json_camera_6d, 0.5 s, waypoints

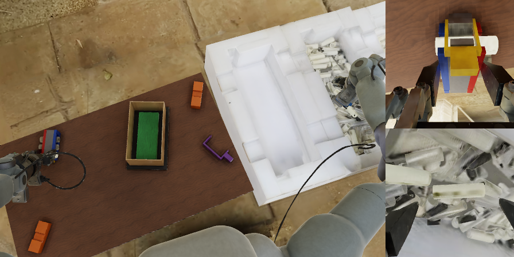R 573 -128 1397, 18 11 98, -73 -65 20, 90. L -497 76 1275, 1 -21 98, -100 -1 1, 44. Camera 1447, 0 -30 -95
{"right": {"position": [0.573, -0.128, 1.397], "rotation": [-0.659, 0.751, 0.040, -0.730, -0.652, 0.205], "gripper": 0.090}, "left": {"position": [-0.497, 0.076, 1.275], "rotation": [-0.008, 0.977, 0.213, -1.000, -0.009, 0.006], "gripper": 0.044}}

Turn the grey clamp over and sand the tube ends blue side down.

{"right": {"position": [0.553, -0.132, 1.360], "rotation": [-0.649, 0.760, 0.030, -0.742, -0.641, 0.199], "gripper": 0.057}, "left": {"position": [-0.496, 0.067, 1.236], "rotation": [-0.005, 0.978, 0.209, -1.000, -0.007, 0.009], "gripper": 0.000}}
